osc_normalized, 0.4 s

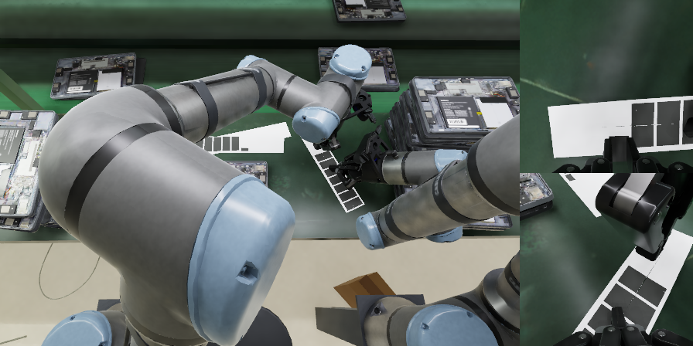R 414 -209 16, 35 57 -74, 86 -52 0, 0. L 481 -168 40, 0 0 -100, -94 -35 0, 16. Camera 66 17 761, 41 -2 -91, -2 -100 1

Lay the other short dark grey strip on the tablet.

[0.000, 0.000, 0.000, 0.000, 0.000, 0.000, 1.00, -0.144, 0.464, 0.081, 0.011, -0.003, -0.197, 0.99]
